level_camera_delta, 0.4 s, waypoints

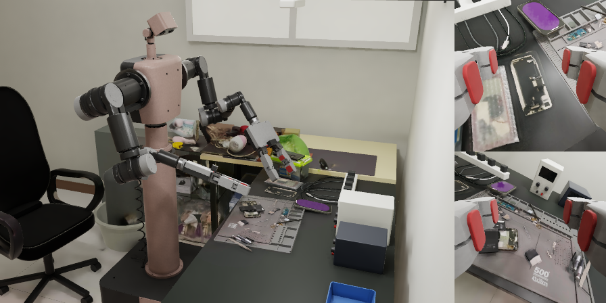R 77 745 1598, 93 33 -15, -4 -32 -95, 106. L 255 779 1828, 47 74 -48, -73 2 -68, 106. Camera 868, 0 34 94, 100 0 0

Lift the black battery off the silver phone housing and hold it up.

R479516547540505513500 L500500500500500500499
